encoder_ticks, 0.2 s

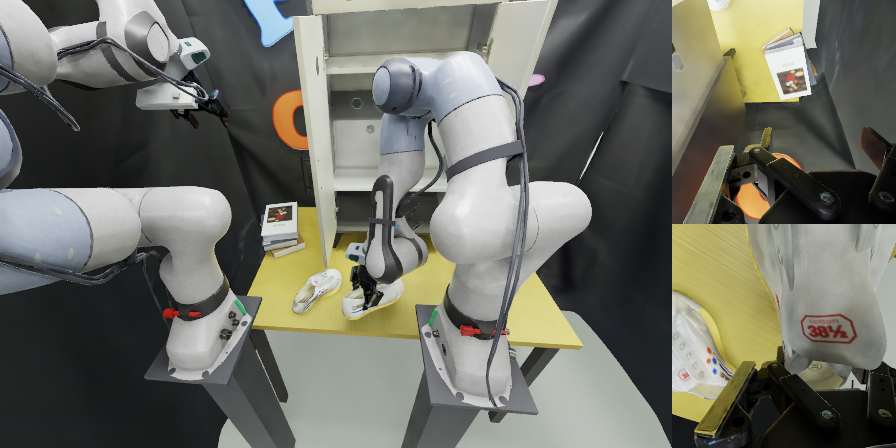R joints 21 48 11 -158 -18 207 -80, 197 -58 110, -11 24 -96, -83 -56 -5, 66. L joints 4 -62 6 -159 1 126 9, 353 359 649, 48 -1 -88, 1 100 0, 88. Camera -382 -82 862, 80 12 -59, 11 -99 -6
2283,2592,2170,254,1847,4402,1134,66,2095,1346,2115,241,2058,3484,2148,88

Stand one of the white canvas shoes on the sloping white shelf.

2241,2498,2193,182,1844,4369,1164,26,2095,1346,2115,241,2058,3484,2148,88
